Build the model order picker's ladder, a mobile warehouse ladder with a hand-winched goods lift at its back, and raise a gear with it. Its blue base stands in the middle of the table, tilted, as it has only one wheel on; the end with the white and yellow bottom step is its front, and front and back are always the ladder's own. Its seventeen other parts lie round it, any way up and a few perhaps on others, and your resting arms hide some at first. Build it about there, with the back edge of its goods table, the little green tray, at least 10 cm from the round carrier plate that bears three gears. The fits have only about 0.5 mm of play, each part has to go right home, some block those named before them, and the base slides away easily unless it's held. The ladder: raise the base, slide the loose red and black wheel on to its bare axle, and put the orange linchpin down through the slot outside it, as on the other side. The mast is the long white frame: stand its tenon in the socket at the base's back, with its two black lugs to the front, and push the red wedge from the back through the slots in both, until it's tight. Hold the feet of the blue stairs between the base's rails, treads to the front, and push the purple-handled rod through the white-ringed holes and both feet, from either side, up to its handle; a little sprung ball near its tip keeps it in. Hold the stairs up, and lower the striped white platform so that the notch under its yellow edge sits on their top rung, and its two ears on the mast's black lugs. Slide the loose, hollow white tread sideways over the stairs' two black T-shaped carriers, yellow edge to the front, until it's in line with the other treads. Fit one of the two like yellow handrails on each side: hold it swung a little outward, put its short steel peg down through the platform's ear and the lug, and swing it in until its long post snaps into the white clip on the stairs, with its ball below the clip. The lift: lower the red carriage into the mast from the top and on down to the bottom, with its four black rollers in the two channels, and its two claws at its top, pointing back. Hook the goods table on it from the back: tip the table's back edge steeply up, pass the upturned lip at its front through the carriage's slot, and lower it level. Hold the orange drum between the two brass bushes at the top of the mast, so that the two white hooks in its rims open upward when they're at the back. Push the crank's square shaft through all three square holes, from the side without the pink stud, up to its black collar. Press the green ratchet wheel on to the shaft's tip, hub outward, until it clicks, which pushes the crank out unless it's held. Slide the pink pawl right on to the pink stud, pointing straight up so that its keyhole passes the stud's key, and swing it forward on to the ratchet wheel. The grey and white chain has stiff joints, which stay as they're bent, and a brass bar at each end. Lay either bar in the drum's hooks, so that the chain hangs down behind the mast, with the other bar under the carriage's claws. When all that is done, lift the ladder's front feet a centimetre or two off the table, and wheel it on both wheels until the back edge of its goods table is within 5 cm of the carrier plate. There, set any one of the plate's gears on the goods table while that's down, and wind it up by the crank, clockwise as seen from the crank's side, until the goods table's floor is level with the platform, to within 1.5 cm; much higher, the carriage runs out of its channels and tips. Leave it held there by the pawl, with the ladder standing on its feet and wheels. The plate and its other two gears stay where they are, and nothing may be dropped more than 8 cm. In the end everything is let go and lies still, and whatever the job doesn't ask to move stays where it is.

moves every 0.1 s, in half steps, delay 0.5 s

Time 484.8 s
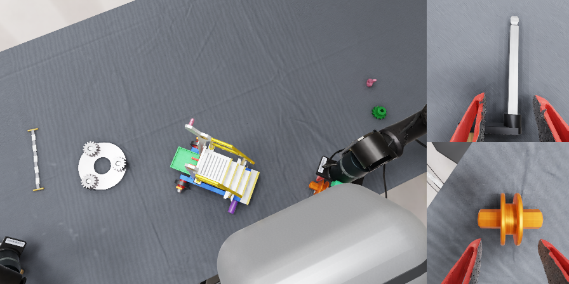C576 R574717279493599484410501543049 L359726234447582521537499593037

R498508499 L498506504
R498506499 L498506504
R498506499 L498506504
R496506498 L498506504
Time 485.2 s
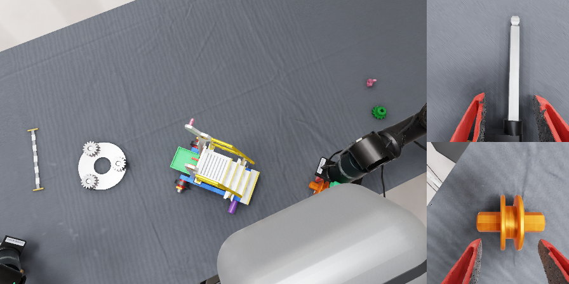C576 R574719278493599484410501543049 L358727234447582521537499593037

R496506498 L498506504
R498506499 L500504504
R500506500 L501504503
R498506499 L500506504
